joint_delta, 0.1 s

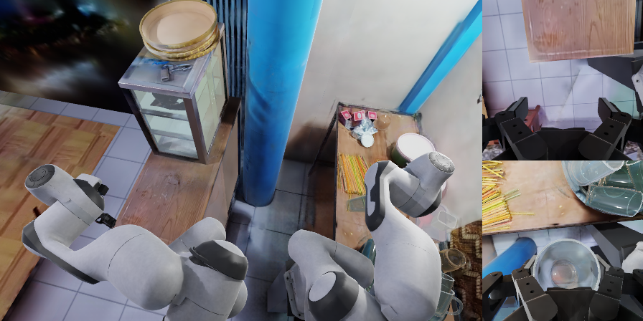R joints -22 -48 -25 -159 -14 115 26, 221 -436 302, 8 6 -100, -96 26 -6, 62. L joints 45 -46 26 -153 19 110 27, 91 538 335, 2 2 -100, -26 -97 -2, 85. Camera -199 47 1207, 54 3 -84, 5 -100 0

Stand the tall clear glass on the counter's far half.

R586499535479517521451460
